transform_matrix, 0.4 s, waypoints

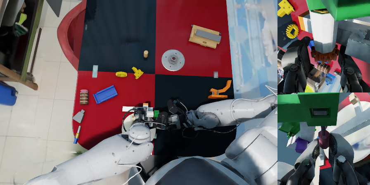R 229 -121 111, 49 86 -16, 51 -43 -74, 14. L 322 -89 153, 38 -32 -87, -65 57 -50, 42. Camera 253 -33 994, 17 -14 -97, -64 -77 0
right matrix: 0.705 0.512 0.492 0.229 -0.283 -0.433 0.856 -0.121 0.651 -0.742 -0.160 0.111; gripper: 0.014
left matrix: -0.659 -0.648 0.383 0.322 -0.752 0.574 -0.323 -0.089 -0.011 -0.501 -0.866 0.153; gripper: 0.042

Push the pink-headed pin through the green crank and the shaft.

right matrix: 0.701 0.513 0.495 0.238 -0.283 -0.437 0.854 -0.127 0.655 -0.739 -0.162 0.118; gripper: 0.000
left matrix: -0.660 -0.647 0.382 0.322 -0.751 0.574 -0.327 -0.089 -0.008 -0.503 -0.865 0.153; gripper: 0.001
